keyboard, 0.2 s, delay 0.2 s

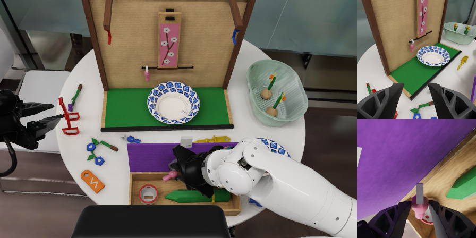R 35 736 296, -45 85 28, 60 52 -61, 19. L -256 593 385, 57 47 67, 76 0 -65, 30. Camera 847, 5 84 54, 100 -6 0

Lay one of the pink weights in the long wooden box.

R> a4 f3 e1 x19
